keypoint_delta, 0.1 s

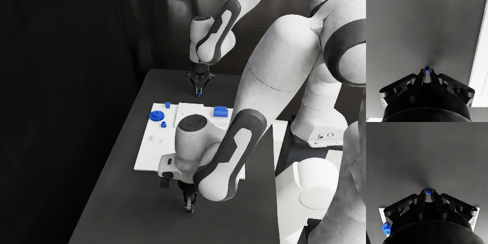R 72 840 1227, 0 100 0, 99 0 -11, 12. L 22 838 609, 0 100 0, 11 0 99, 9. Camera 880, 0 64 77, 100 0 0

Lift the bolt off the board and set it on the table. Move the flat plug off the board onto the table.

R500504500480500502520500498 L500500500499500491501500509
